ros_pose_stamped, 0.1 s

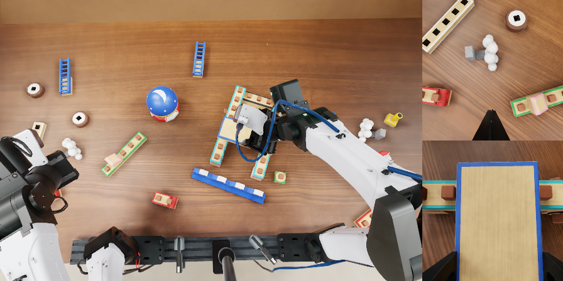R 298 -82 85, 19 48 -86, 94 -34 2, 63. L 195 377 189, 48 30 -83, 53 -85 0, 0. Camera 61 29 780, 30 -1 -95, -2 -100 0
right_pose: {position: {x: 0.2980, y: -0.0821, z: 0.0854}, orientation: {x: -0.786, y: -0.557, z: -0.223, w: 0.147}}
right_gripper: {position: 0.0632}
left_pose: {position: {x: 0.1954, y: 0.3769, z: 0.1891}, orientation: {x: -0.919, y: -0.261, z: -0.285, w: 0.080}}
left_gripper: {position: 0.0000}

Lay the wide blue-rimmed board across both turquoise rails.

right_pose: {position: {x: 0.2975, y: -0.0829, z: 0.0781}, orientation: {x: -0.789, y: -0.556, z: -0.213, w: 0.149}}
right_gripper: {position: 0.0217}
left_pose: {position: {x: 0.1954, y: 0.3769, z: 0.1891}, orientation: {x: -0.918, y: -0.262, z: -0.285, w: 0.081}}
